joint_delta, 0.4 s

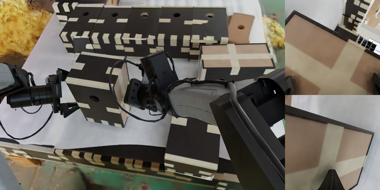R joints 39 132 86 3 -26 44, 400 188 131, 23 75 -62, 21 -66 -72, 0. L joints 37 132 81 -43 67 -21, 402 343 134, 54 -74 -40, 55 -5 83, 91. Camera 59 3 659, 55 22 -81, 22 -97 -11

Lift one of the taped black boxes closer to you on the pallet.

R590435430582453521500 L587417356431545630499
